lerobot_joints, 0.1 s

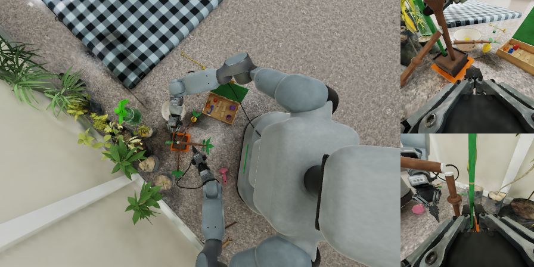R joints -30 61 -23 47 31 29 -70, 451 -38 198, -2 96 -30, 100 3 3, 9. L joints 23 -49 82 -89 -48 -18 -20, 340 -26 117, 49 -71 -50, -82 -57 0, 0. Camera 286 -44 1251, 2 -6 -100, -99 -15 -1
{"right_j1.pos": -30.0, "right_j2.pos": 60.6, "right_j3.pos": -22.9, "right_j4.pos": 47.3, "right_j5.pos": 31.5, "right_j6.pos": 28.8, "right_j7.pos": -70.2, "right_grip.pos": 9, "left_j1.pos": 23.3, "left_j2.pos": -49.5, "left_j3.pos": 82.4, "left_j4.pos": -88.7, "left_j5.pos": -47.8, "left_j6.pos": -18.2, "left_j7.pos": -20.4, "left_grip.pos": 0}

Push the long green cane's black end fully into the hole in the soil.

{"right_j1.pos": -28.3, "right_j2.pos": 62.1, "right_j3.pos": -24.0, "right_j4.pos": 43.7, "right_j5.pos": 31.3, "right_j6.pos": 29.5, "right_j7.pos": -72.3, "right_grip.pos": 0, "left_j1.pos": 23.3, "left_j2.pos": -49.5, "left_j3.pos": 82.4, "left_j4.pos": -88.7, "left_j5.pos": -47.8, "left_j6.pos": -18.2, "left_j7.pos": -20.4, "left_grip.pos": 0}
